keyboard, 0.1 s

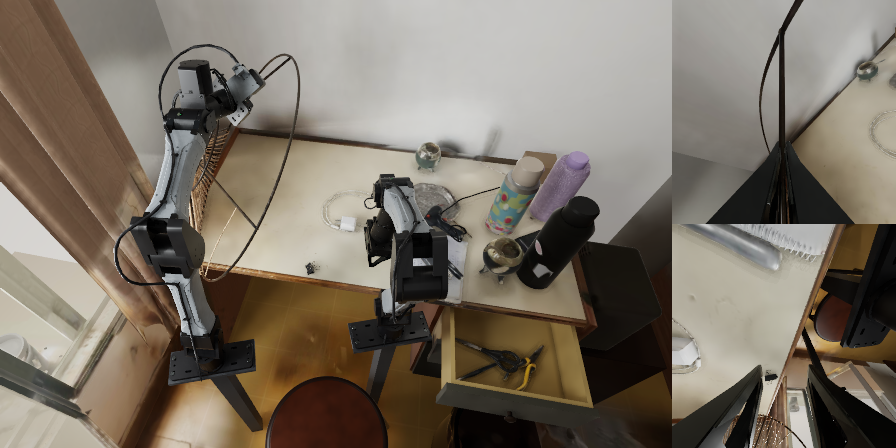R 100 864 588, -20 98 -7, 6 -6 -100, 47. L -210 533 848, 43 26 86, 62 61 -50, 6. Camera 969, 0 78 63, 100 0 0

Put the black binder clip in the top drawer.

R> a12 w3 q1 j1 L> x6
